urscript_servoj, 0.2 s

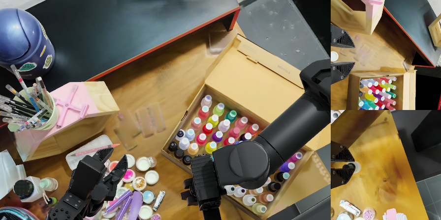R joints -64 -17 103 -117 23 29 80, 198 83 67, -14 3 -99, 25 97 -1, 13. L joints 32 68 27 -142 50 49 -26, 358 218 219, 41 -58 -71, -82 -57 -1, 29. Camera 220 161 1203, 19 -9 -98, -42 -91 0
servoj([-1.1208, -0.2919, 1.7925, -2.0403, 0.4091, 0.5065, 1.3972]) # right
rq_move(225) # right
servoj([0.5660, 1.1938, 0.4707, -2.4737, 0.8802, 0.8530, -0.4567]) # left
rq_move(188) # left

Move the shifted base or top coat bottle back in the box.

servoj([-1.1678, -0.2993, 1.7333, -2.1247, 0.3811, 0.5540, 1.4691]) # right
rq_move(255) # right
rq_move(187) # left
